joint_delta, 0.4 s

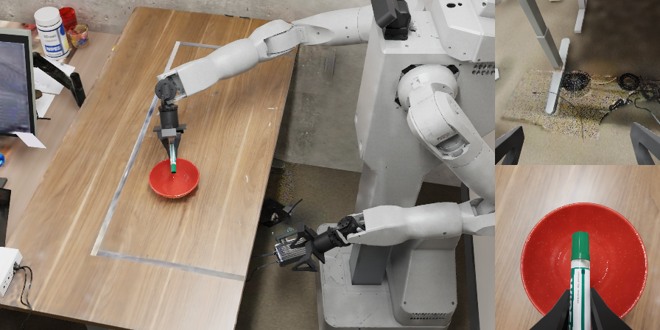R joints -67 -19 68 59 -11 -24 73, 724 49 120, -7 55 -83, 99 11 -1, 17. L joints -43 7 4 -123 0 28 -1, 338 289 -97, 79 8 -61, -1 -99 -15, 89. Torso joints -255. Base. Head 0 50. Camera 482 1369 1556, 0 -66 -75, -100 0 0

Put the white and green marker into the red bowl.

R507522506463505522486483 E500499
